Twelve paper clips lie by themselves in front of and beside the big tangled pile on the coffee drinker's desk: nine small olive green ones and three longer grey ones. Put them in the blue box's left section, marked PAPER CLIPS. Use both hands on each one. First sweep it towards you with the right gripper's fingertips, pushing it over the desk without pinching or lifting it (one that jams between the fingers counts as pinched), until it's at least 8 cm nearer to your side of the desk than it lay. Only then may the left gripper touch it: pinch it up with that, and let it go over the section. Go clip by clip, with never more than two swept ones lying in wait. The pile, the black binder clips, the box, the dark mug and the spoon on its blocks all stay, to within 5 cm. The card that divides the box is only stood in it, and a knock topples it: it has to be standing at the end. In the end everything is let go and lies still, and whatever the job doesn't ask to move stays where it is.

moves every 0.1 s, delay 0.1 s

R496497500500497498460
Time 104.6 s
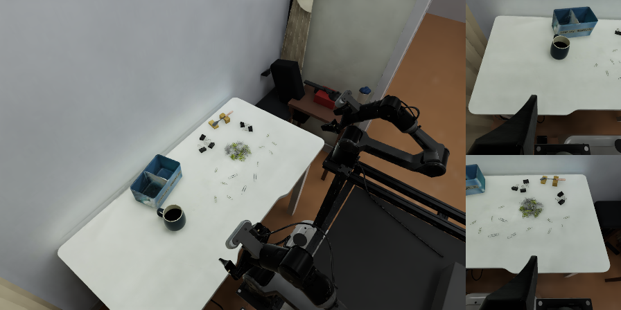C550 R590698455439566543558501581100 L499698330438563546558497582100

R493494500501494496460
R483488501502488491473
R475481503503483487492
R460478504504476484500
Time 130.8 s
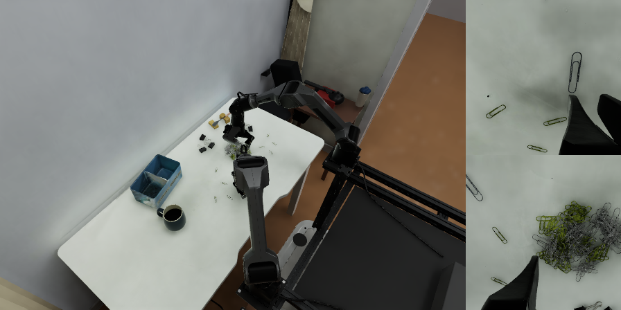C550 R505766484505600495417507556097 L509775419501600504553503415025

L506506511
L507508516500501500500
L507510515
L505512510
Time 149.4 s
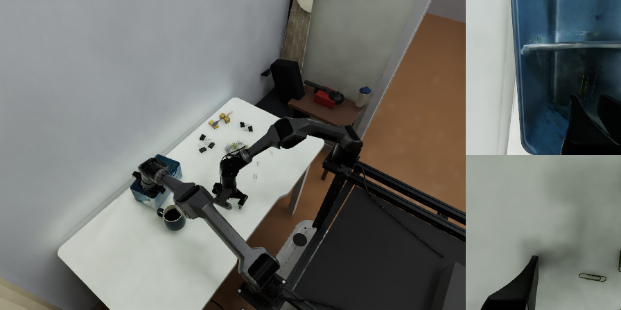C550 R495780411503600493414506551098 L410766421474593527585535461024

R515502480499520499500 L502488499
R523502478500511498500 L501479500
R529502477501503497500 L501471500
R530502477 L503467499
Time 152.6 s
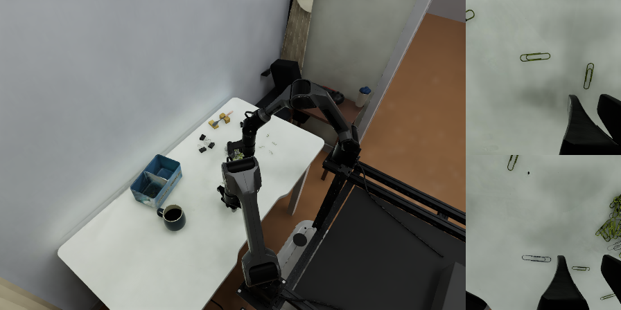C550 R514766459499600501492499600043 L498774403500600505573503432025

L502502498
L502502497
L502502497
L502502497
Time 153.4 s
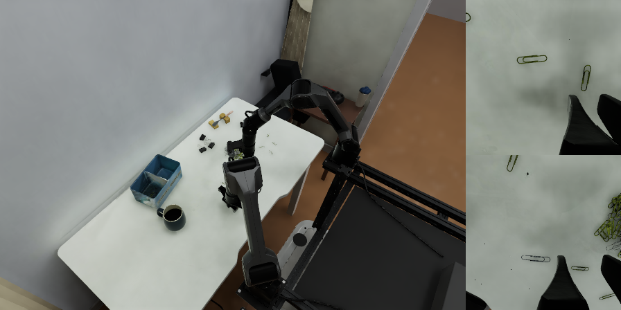C550 R513766459499600501492499600043 L499775402499600504572503431025

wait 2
L502503500
L503505501
L506508504
L508511507
L507512509
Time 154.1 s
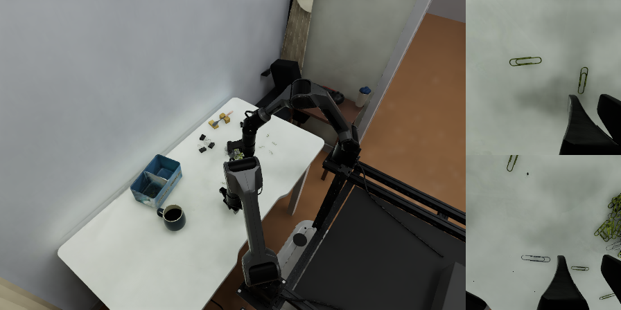C550 R513766459499600501492499600043 L500777402500600502572502431025

L504513509
L501511508
L500508507
L499505506
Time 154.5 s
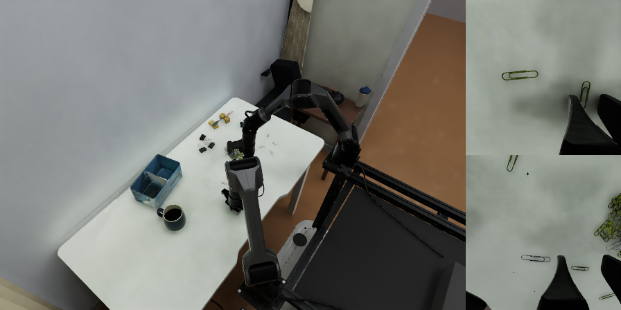C550 R513766459499600501492499600043 L502781403500600502573502431025

L500504504
L500504504502500500475
L500504503502500500475
L500504501500500500489
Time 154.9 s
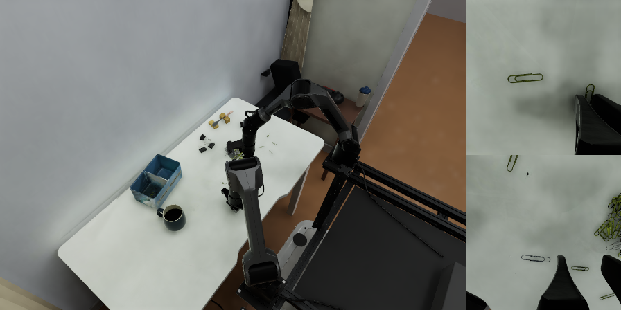C550 R513766459499600501492499600043 L502781404499600504573504431008

L500504499500500500495
L500504499500500500495
L500504500500500500495
L500497500
L500490499
L491480501
L483471502499498500495
L463465506500496500495
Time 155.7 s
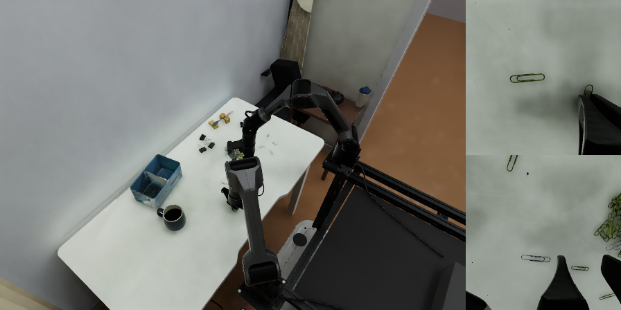C550 R513766459499600501492499600043 L501779404499600504572504431005

L447464511501494500495
R498502494500502500500 L433463514501493500495
R495503488500504500500 L427461515501492500495
R488505475500510500500 L424460515501491500495
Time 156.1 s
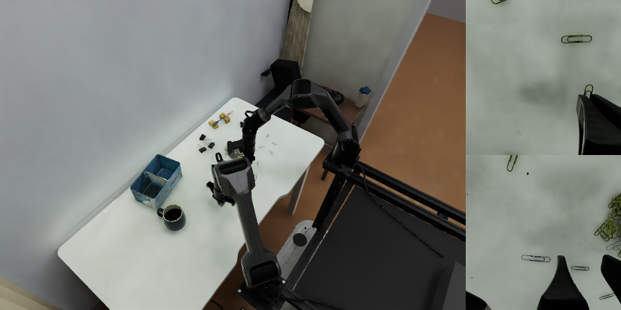C550 R513766459499600501493499600043 L484771407498600504577504436005

R482508465500516500500 L425461513500490499495
R476512452499525499500 L427465511499490499495
R475516445499532498500 L428467509498490498495
R474517440499536498500 L427470509502490500495
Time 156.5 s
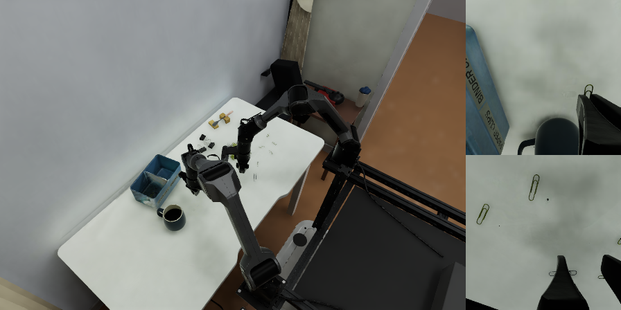C550 R506768447497600501513500599043 L458761414496600505584506446005

R473518439499538499500 L426472508505490503495
R477516446500533499500 L426477508509492506495
R480515453500527500500 L426481508512493509495
R487512466501519500500 L435486507512496510495
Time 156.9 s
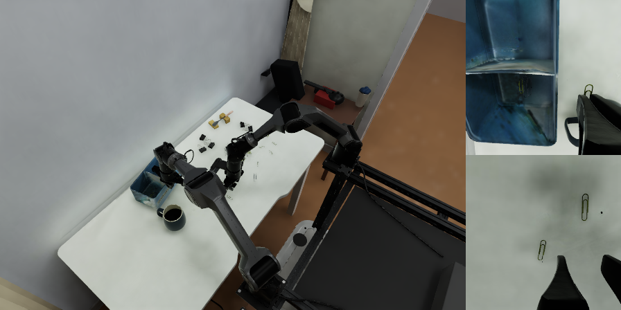C550 R497772428497600501549500587043 L432755418490599511589514457005

R491510476501512500500 L444489506512498511495
R497507488501507499500 L459490505510500510495
R499506496502503499500 L469489506509502509495
R501505500 L481488506506502506495
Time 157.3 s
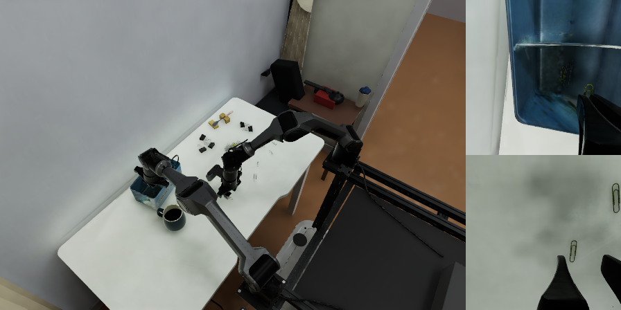C550 R493774421496600501560501580043 L415756419480596520588527461005

R501505500 L489487505504501503495
R502505499 L495487504503500502495
R502505499 L497487502
R501504500 L498488502
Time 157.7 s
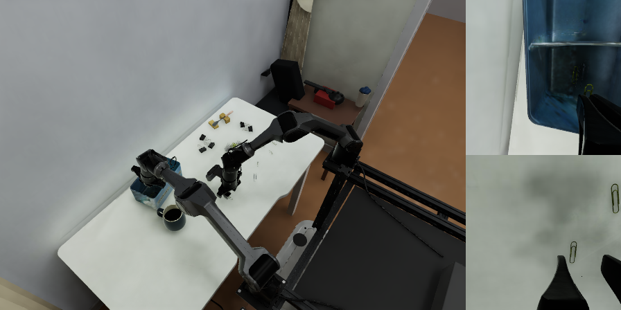C550 R493775421497600502561500579043 L413756420477594523587531461005

R501502500 L497487502
L497487502
L497488502
L497490501
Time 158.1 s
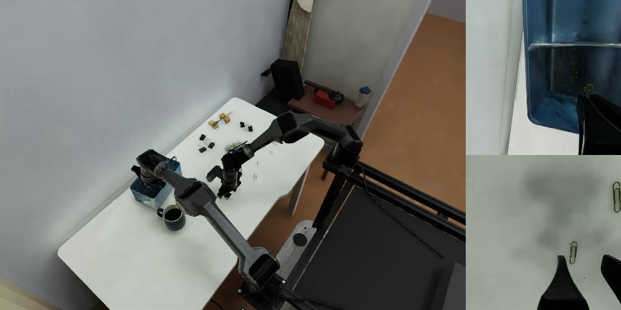C550 R494775421497600503561499579043 L413755420477594524587531461005

L498494500
hold
hold
hold
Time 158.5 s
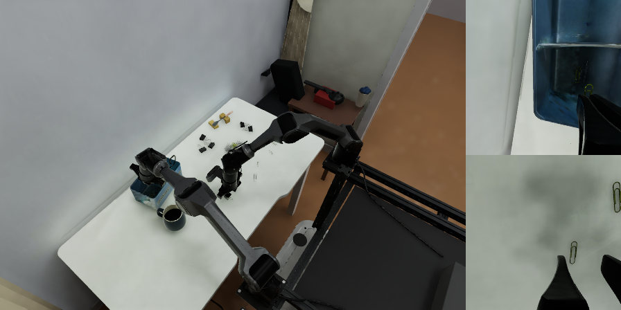C550 R494775421497600503561499579043 L412753420476594525587533462005

hold
R501503499
R501507498
R502512498
R503516497
R502515498499500500500
R500513499
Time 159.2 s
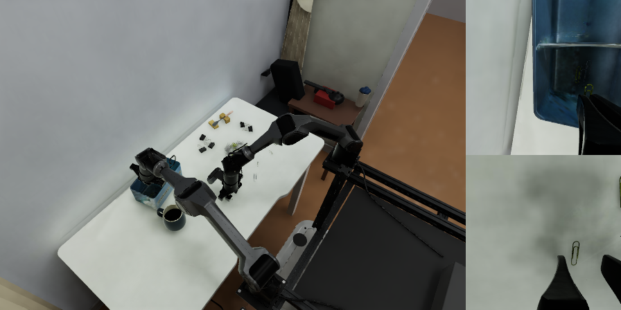C550 R495778420499600504561498579043 L412753420476594525587533462005

R501508502
R503504505
R505503508499500500500 L500505500
R508503512 L500510499
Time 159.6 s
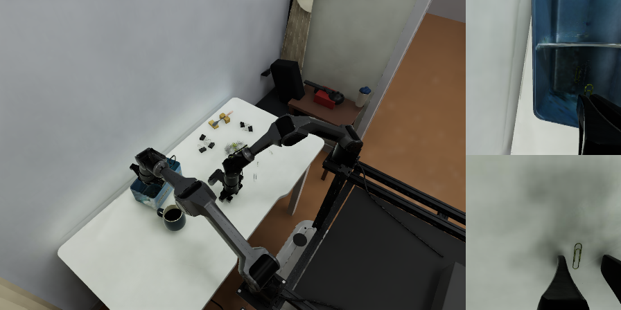C550 R495780420498600503561498580043 L412753420476594525587532462005

R510502514498503498500 L500520500500499499495
R512502515498507498500 L500530500
R514502514498515498500 L499537500
R516502512498522499500 L499541500
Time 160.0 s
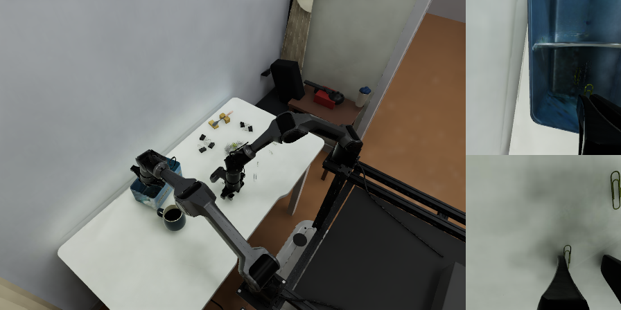C550 R498780424499600502563499577043 L412757420476594525587532462005

R517502509498528499500 L500536500
R518502508498532500500 L500529500
R518502506499534500500 L500517500500500499521
R518502505499535500500 L500508500500500500521
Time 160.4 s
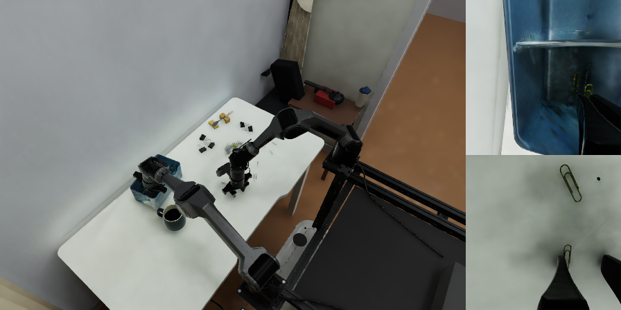C550 R503780426500600502583499556043 L412766420477594524587531462008

R518501503499534500500 L499500501500500500514
R518501502498534500500 L500496500
R519501500498531499500 L500488500
R521501500498528499500 L501483499
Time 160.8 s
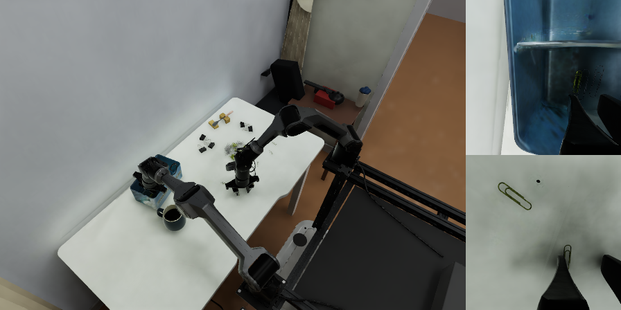C550 R508780427500600502597500523043 L412766420477594524587531462025

R527501501499518500500 L501473499
R532501501499510500500 L500466500
R535501501499504500500 L505469501501499500500
R536501500 L509474501500499499500
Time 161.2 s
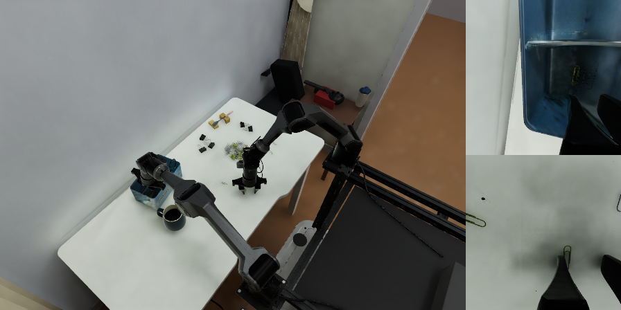C550 R517780428500600501600500504043 L412758420477594524587531462025

R535501500 L519486501497498495500
R535501500 L528496501495497492500
R531500500 L539502502494496490500
R529500500 L545503503494496491500
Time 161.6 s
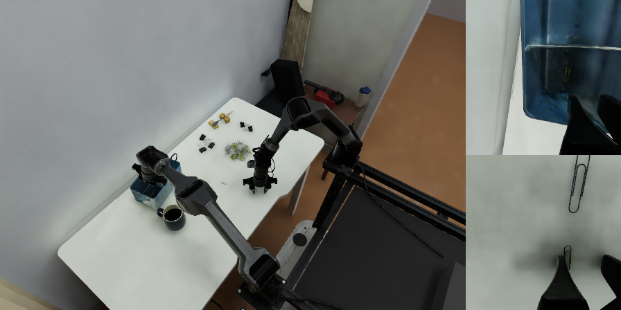C550 R528780428500600501600500504043 L417752420481596521589526463025

R523500500 L551505504493495491500
R518500500500502500500 L556508503493494490500
R509493500 L558511502492493491500
R503485500 L559514500491493491500
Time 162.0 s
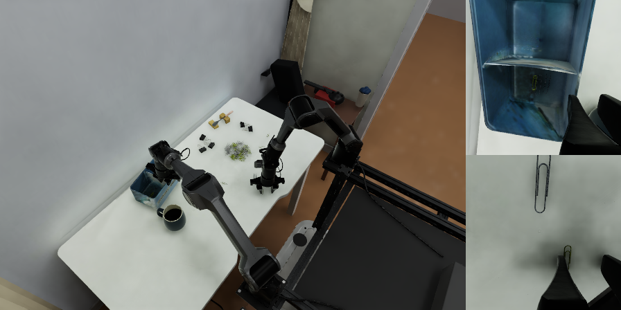C550 R535780428501600501600499504043 L433753421490599514593514466025

R494474509500498501500 L559515500492492493500
R490467518500494500500 L558515500492492494500
R482466536500488505500 L557515501495492497500
R475468548499483510500 L556515502498492499500
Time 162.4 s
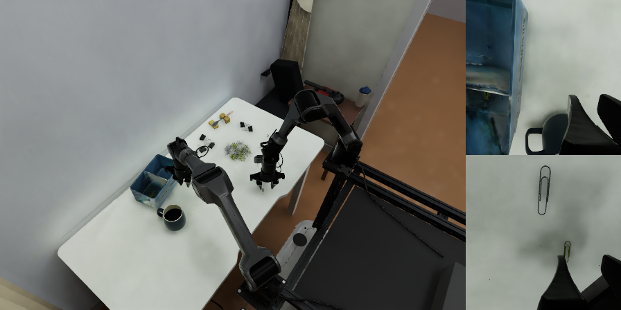C550 R534773432500600501600500506043 L452757421498600503596502473025

R464477561499477509500 L555514503500492501500
R458486568500473506500 L554514504501492502500
R454492570501472503500 L554514504502493502500
R458497568501472500500 L554514504502493502500
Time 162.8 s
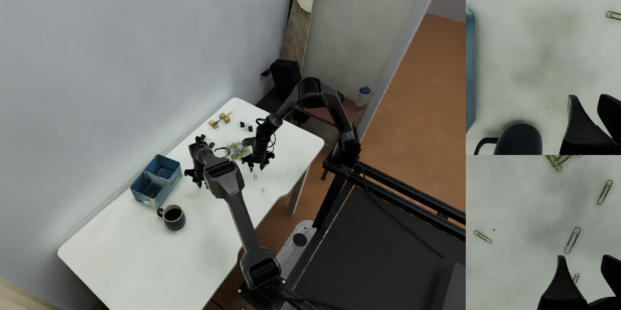C550 R521766451491600499595509530043 L471761420499600501598501481025

R467500559500477498500 L554514504501493501500
R472501551500481498500 L554514504501492501500
R481501536499487498500 L555514504501493501500
R486501525499492499500 L555515503501493501500
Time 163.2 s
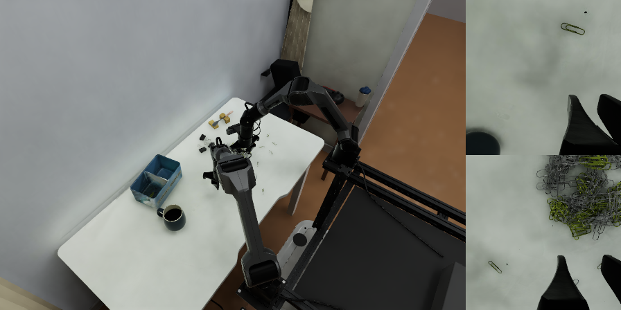C550 R508766471492600498585508553043 L490765421499600501599501489025

R494501513499496499500 L555515503501494501500
R498501505 L556515502501494501500
L555516501501494501500
L555518500500495501500
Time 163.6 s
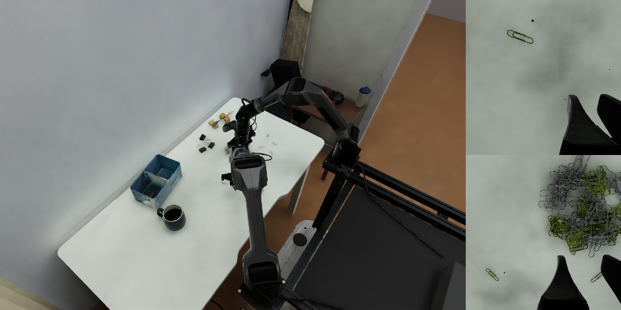C550 R506766475493600497582507557043 L508768422498600502600502496025

L550519499500496501500
L545519497499497501500
L536517498
L530515499
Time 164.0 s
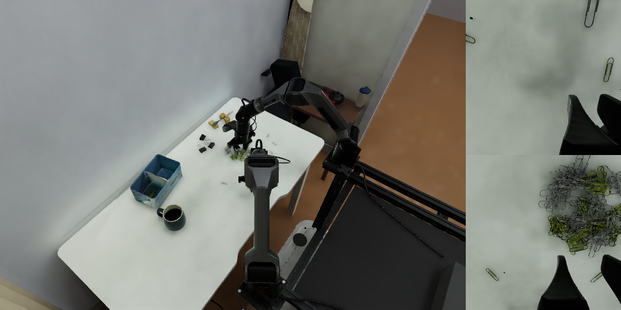C550 R506766475493600497582507557043 L524771422497600502600503501025

L522512501
L516510502
L509508501
L504507501
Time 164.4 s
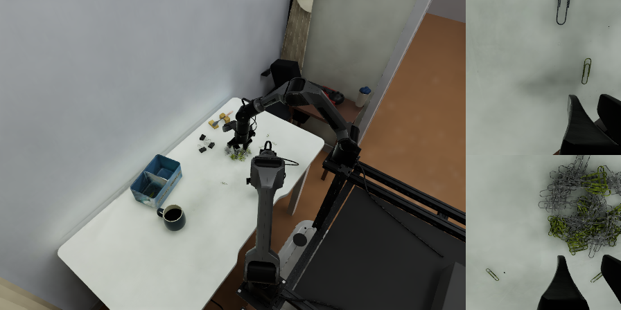C550 R506766475493600497582508557043 L531773422497600501600503502025

L501507500
L501507500
L501507500
L501507500
L501505500
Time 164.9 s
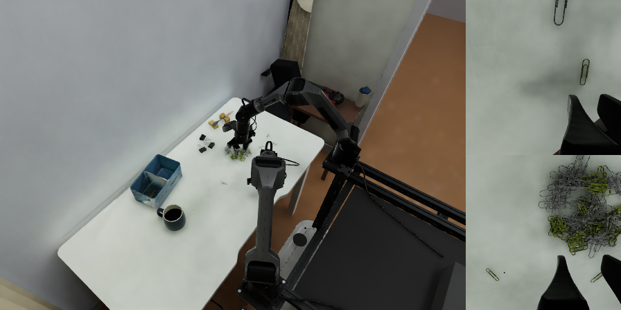C550 R506766475493600497582508557043 L532774422497600501600503502025

L501503500
hold
hold
hold
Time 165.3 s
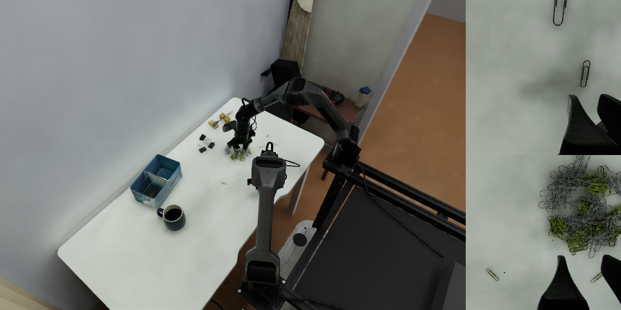C550 R506766475493600497582508557043 L532775422496600502600504501025

hold
L500502502
L500504505
L500507509500499499500
L501510511
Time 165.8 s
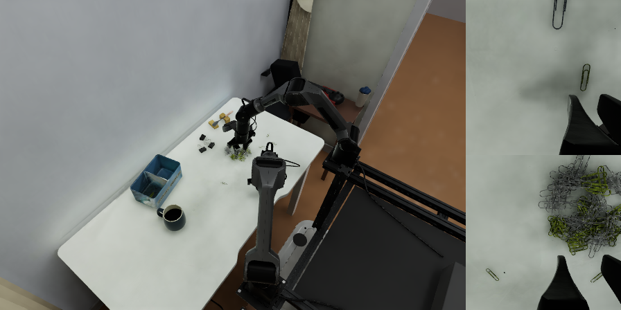C550 R506766475493600497582508557043 L532776424496600502600504501025

L500512509
L499513506
L498512501
L498509499
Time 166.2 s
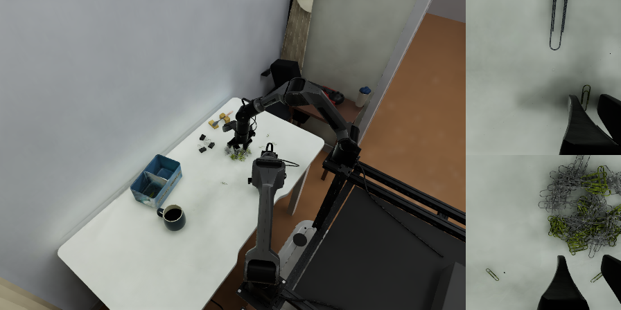C550 R506766475493600497582508557043 L533780427496600504600504501025

L498505499
L497505497
L497505495498499500475
L497504495498499500475
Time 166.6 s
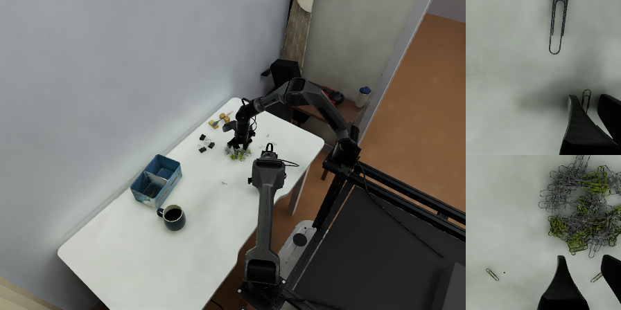C550 R506766475493600497582508557043 L533781428496600504600504501018

L497498495498499500489
L497490495498499500495
L489482493498500500495
L480474492498501500495
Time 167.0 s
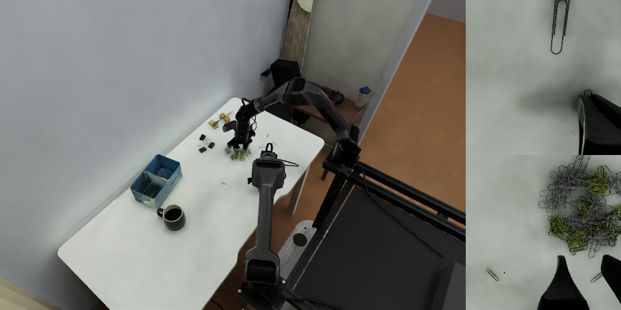C550 R506766475493600497582508557043 L533780428496600504600504502005

L461472491498503500495
L446475491499504500495
L431477488499506500495
L423477486498508500495
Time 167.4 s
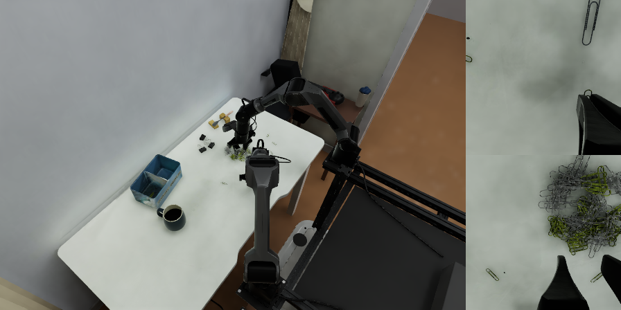C550 R506766475493600497582508557043 L521773426496600504600504498005

L420476486499510500495
L420475485499510500495
R497500495500498500500 L422475484498511500495
R494500489500497500500 L423474485498511500495
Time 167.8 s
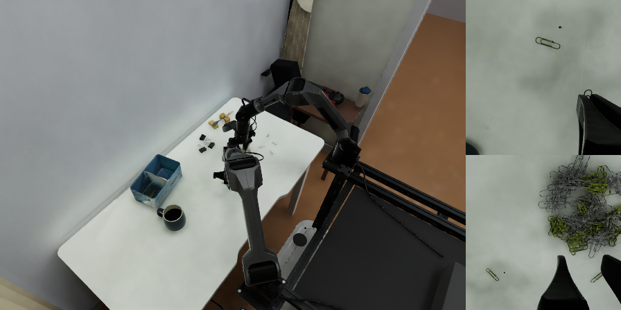C550 R506766475493600497582508557043 L494767423495600504599505489005

R488500475500492500500 L423473487499512499495
R484500464500487500500 L422471488500512499495
R477500449501479501500 L422472488499512499495
R473500441502474501500 L424475487499511499495
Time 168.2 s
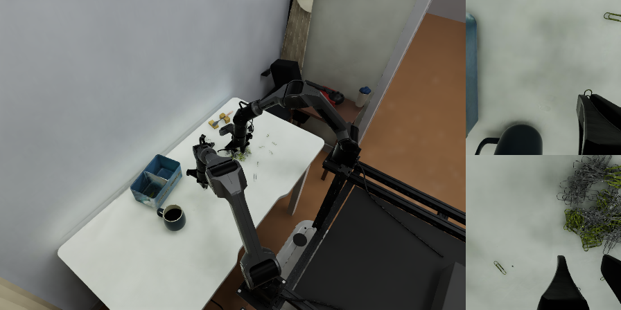C550 R502766468493600496577508564043 L467759420495600505597506477005

R471505437503470502500 L425482487500511501495
R471510436503469503500 L426486488503511502495
R476517447503473503500 L426490493506510506495
R481521458503479502500 L426492497508509508495
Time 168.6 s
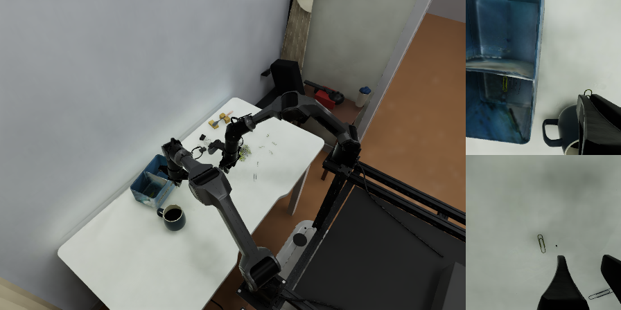C550 R492768447491600495553509585043 L440753418492599509594511467005

R487519473502486502500 L436496501508507509495
R491516482502490502500 L446498502508505509495
R494509491501494501500 L463500501506503507495
R494503496501496502500 L474500501506502506495
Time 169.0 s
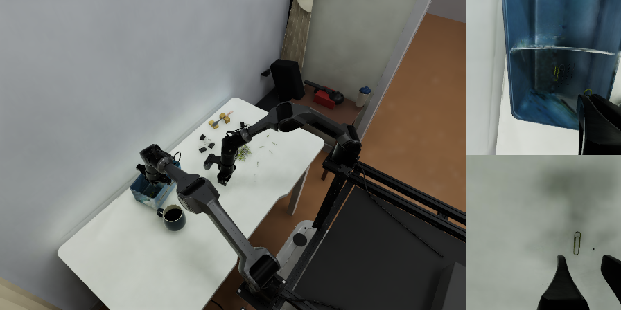C550 R489775437492600495539508592043 L418753419482597518589524462005

R495499499501498502500 L485499503504501503495
R497498499 L492498503503501502495
R496498499 L498498501
R496499499
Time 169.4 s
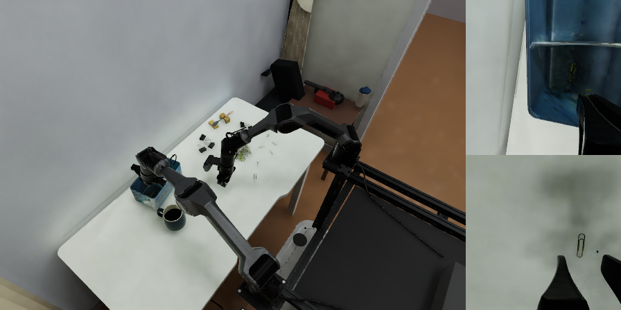C550 R489776437492600495538508592043 L413753420477595522588530462005

R497499499 L500498499
R498499499 L500498499
L500498499
L499497499
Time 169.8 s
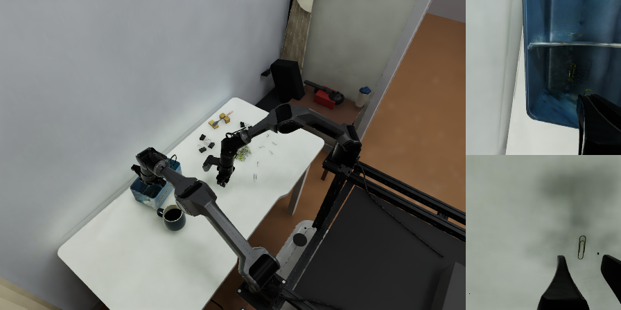C550 R488775437491600496537508593043 L414754419478595522588529462005

L498495500
L499495500
L499496501
L500498501
